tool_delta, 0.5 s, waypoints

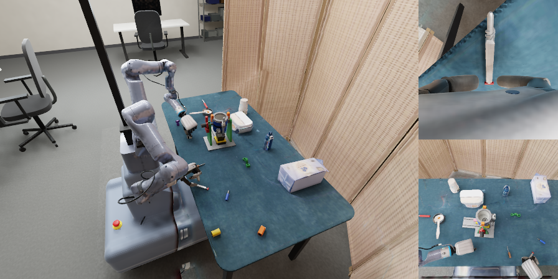R -69 839 641, 46 87 -18, 36 0 93, 22, tips -7 109 108, -24 131 133, -28 82 82, -48 88 81, -64 89 70. L -148 853 1045, 0 100 -2, 52 -2 -85, 36, tips -16 104 111, -2 134 136, 8 89 66, 27 85 67, 45 85 61. Camera 873, -1 65 76, 100 1 0

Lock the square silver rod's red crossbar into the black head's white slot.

R500500500500500500507t500500499i500499500 L505500504502446501508r500500500
